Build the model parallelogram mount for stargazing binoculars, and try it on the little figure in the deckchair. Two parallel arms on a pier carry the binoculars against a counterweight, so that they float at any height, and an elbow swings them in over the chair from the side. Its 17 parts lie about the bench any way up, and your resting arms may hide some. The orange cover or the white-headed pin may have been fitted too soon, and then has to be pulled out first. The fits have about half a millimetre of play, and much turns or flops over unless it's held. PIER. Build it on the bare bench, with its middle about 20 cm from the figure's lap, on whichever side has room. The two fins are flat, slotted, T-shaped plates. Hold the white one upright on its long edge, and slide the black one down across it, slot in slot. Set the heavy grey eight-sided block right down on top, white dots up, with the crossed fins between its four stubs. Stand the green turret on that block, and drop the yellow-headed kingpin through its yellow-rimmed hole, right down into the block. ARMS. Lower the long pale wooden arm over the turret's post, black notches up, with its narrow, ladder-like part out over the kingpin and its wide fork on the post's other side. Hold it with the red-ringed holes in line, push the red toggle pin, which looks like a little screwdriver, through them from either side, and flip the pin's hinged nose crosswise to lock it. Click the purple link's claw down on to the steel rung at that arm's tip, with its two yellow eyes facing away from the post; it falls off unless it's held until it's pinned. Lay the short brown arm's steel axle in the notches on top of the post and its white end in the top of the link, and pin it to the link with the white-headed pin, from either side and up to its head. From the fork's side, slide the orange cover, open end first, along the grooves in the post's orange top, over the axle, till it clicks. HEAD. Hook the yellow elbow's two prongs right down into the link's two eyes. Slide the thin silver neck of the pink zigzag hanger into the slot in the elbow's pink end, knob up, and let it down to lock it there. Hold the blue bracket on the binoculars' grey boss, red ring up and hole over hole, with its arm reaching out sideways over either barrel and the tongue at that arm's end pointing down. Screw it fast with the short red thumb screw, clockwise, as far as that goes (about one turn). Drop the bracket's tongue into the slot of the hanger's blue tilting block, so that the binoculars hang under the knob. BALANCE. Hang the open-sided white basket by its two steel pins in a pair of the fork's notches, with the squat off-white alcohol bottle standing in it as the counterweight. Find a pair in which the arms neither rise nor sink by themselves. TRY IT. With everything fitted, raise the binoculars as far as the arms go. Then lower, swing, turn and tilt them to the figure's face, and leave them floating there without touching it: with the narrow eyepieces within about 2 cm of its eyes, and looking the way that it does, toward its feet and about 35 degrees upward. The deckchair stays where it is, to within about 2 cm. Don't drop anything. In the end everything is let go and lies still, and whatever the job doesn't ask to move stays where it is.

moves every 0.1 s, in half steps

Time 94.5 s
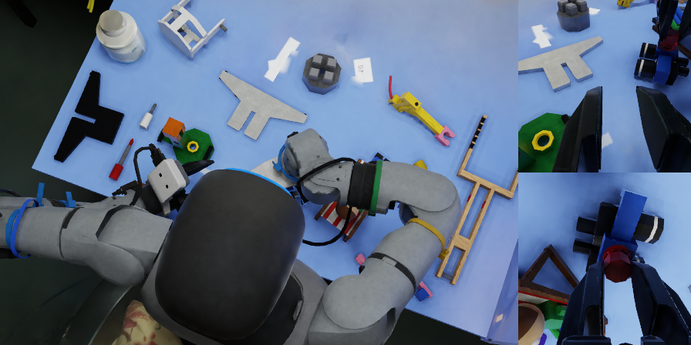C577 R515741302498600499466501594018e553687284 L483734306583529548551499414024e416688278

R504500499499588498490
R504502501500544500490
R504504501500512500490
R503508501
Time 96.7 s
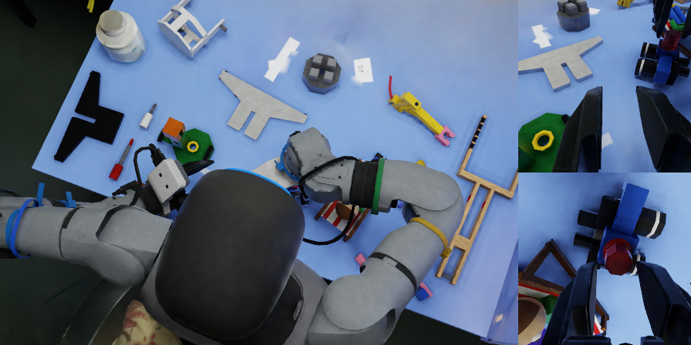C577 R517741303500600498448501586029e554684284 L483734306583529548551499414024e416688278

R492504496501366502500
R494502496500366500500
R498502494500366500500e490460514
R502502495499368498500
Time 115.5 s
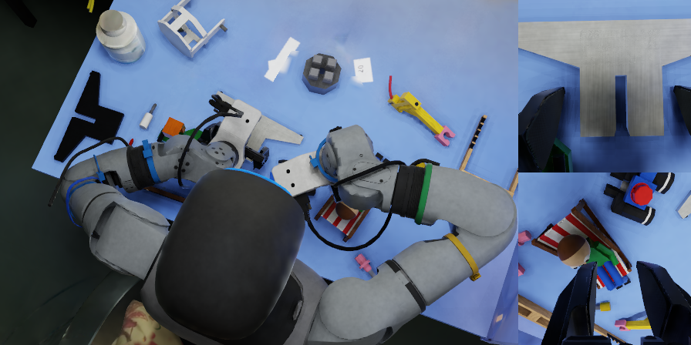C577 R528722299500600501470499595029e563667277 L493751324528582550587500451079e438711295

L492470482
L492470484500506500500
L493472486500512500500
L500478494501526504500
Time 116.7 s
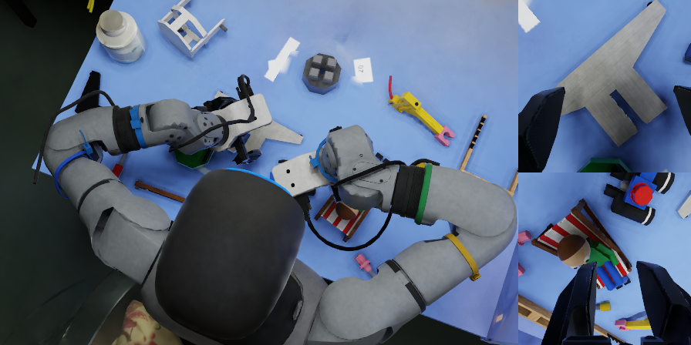C577 R528722299500600501470499595029e563667277 L496742325548584525533510406079e436696306

L503502520506546511500
L505502520506550511500
L505502520508554510500
L503500522508560512500
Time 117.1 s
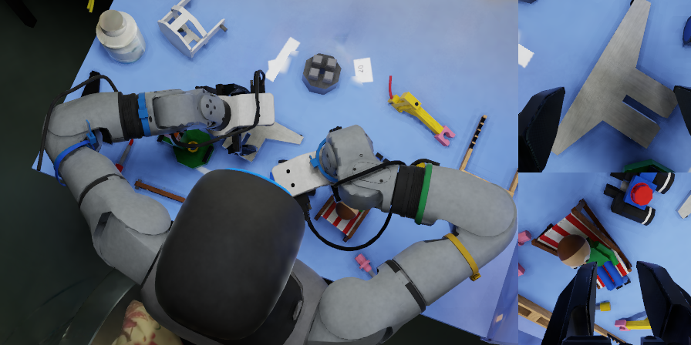C577 R528722299500600501470499595029e563667277 L498742328550586512501513401079e437690310

L503500520508564512500
L503500520508566512500
L502500518508568512500
L501498515508570512500
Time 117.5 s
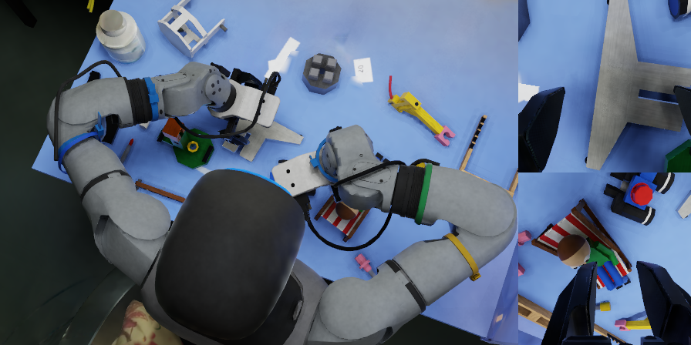C577 R528722299500600501470499595029e563667277 L499742330546589495461515409079e441687313

L501496515508570512500
L498496511508570512500
L499494511510570509500
L497492510510568509500e534506512
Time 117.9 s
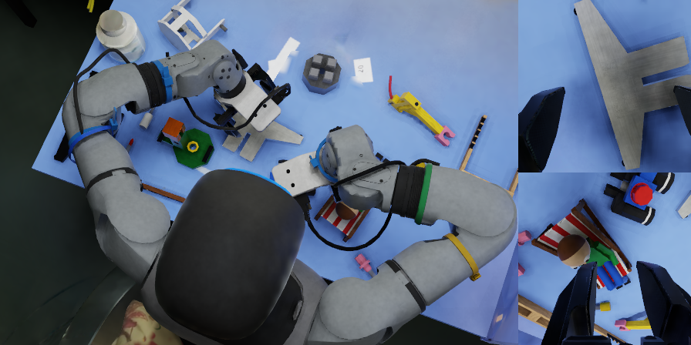C577 R528722299500600501470499595029e563667277 L498742330534592480425513435079e446686316

L496492508510568509500e538508512
L496488508509568508500
L494486506509570508500
L493486504509568508500
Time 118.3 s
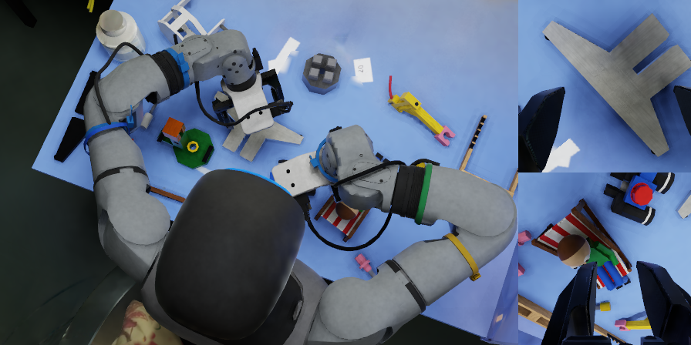C577 R528722299500600501470499595029e563667277 L498741329518594472404510473079e453687318

L492490501510568509500
L492490501508568510500
L492490501508568510500
L491490503507564508500
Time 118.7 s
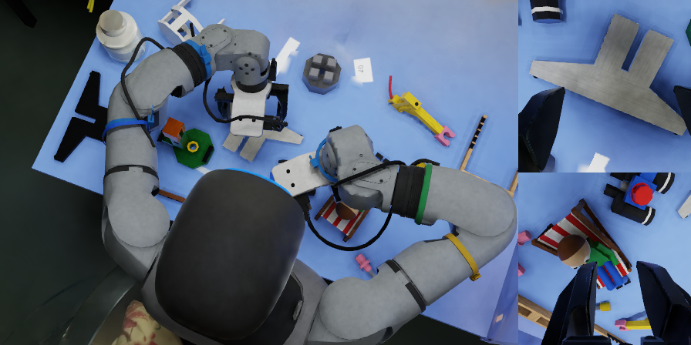C577 R528722299500600501470499595029e563667277 L497741328500596471401504515079e462686319

L491490503507558508500
L492490503506548506500e539476502
L495492504506538504500e532472502
L494494502504526505500
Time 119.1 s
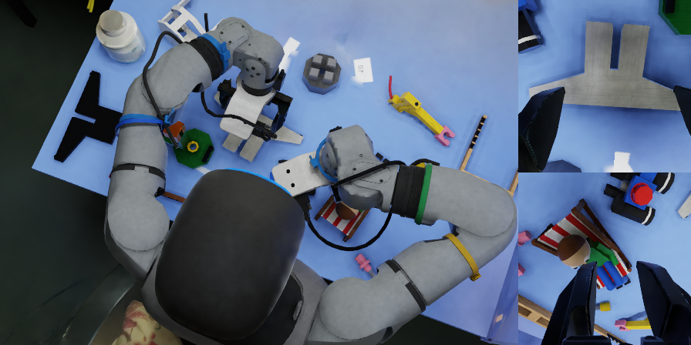C577 R528722299500600501470499595029e563667277 L495740328488596476410500543079e468684319

L497498499501518504500
L499494504503508501500
L504492507
L505492509
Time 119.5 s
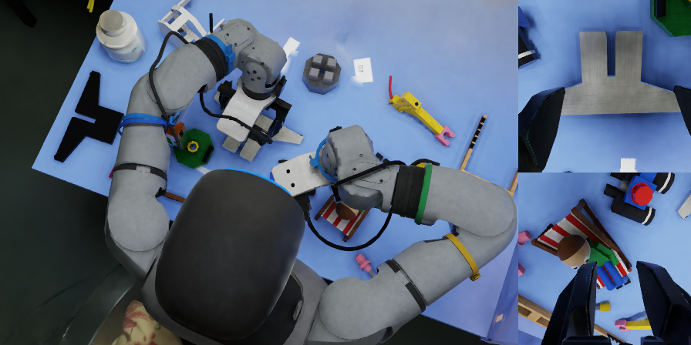C577 R528722299500600501470499595029e563667277 L494740327485596476413498549079e469684319

L505492509
L507492508
L506494506
L503496503
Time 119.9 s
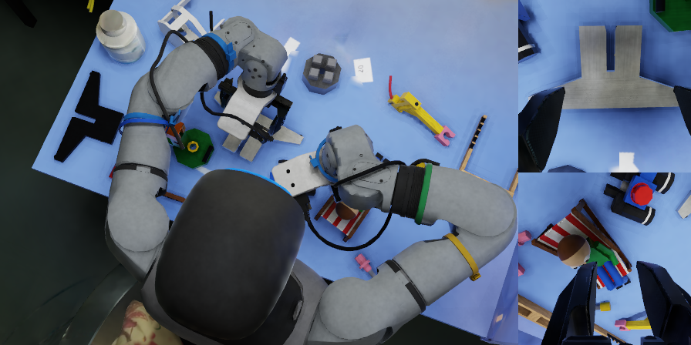C577 R528722299500600501470499595029e563667277 L495739328485596478413498549079e469683319

hold
hold
hold
hold
